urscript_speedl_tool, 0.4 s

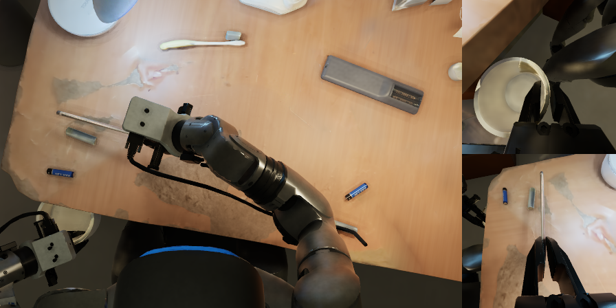R -85 806 74, -66 74 8, 27 14 95, 6. L -205 916 -103, 64 73 26, 37 1 -93, 12. Camera 852, 7 100 6, 100 -7 0

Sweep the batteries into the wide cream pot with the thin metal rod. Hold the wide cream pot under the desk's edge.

speedl(in_tool([0.000, 0.000, 0.000, 0.00, 0.00, 0.00]), a=5) # right
rq_move(255) # right
speedl(in_tool([0.000, 0.000, 0.000, 0.00, 0.00, 0.00]), a=5) # left
rq_move(255) # left
